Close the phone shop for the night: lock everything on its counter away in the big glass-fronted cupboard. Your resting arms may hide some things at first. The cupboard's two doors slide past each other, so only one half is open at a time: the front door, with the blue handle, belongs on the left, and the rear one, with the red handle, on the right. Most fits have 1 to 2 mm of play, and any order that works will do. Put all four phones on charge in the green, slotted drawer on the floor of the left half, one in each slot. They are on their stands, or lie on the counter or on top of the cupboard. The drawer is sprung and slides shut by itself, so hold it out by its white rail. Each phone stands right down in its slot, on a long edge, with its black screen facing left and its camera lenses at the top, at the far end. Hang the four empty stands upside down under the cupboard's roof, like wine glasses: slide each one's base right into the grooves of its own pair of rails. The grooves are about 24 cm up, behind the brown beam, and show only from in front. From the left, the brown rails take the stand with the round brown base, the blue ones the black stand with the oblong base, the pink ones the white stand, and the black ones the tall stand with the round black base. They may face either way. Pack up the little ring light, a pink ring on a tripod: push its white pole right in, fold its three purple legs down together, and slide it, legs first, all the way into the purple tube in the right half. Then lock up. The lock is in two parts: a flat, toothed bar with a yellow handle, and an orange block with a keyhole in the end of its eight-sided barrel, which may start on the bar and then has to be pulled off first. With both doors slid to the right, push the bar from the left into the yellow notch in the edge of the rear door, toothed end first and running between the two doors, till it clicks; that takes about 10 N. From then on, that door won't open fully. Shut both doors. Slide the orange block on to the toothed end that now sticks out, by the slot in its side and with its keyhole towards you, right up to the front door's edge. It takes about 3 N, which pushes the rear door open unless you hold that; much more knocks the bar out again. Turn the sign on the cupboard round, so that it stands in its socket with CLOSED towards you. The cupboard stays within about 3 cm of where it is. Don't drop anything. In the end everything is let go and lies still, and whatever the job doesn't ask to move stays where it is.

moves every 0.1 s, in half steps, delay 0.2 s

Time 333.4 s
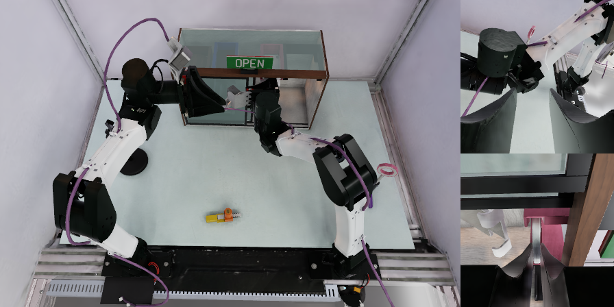C559 R527677429500501600502400501007 L491643373600495498496464407033

R506504519
R507504521
R507504521
R506504519
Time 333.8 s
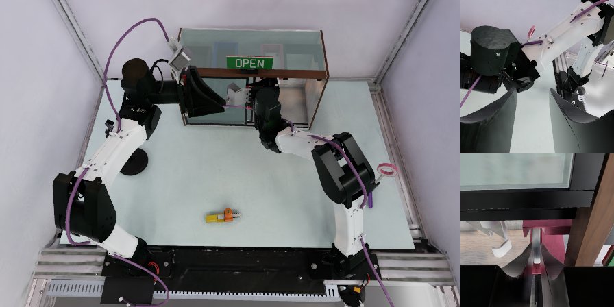C559 R527677431500501600502400501006 L491643373600495498496464407033

R506504519
R505504517
R500500500500500500495
hold
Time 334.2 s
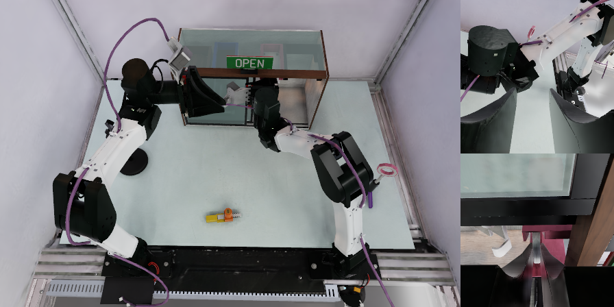C559 R527677432501501600502400501006 L491643373600495498496464407033

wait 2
R500500500500500500522
R501500502500500500522
R501500502500500500519
R502494499
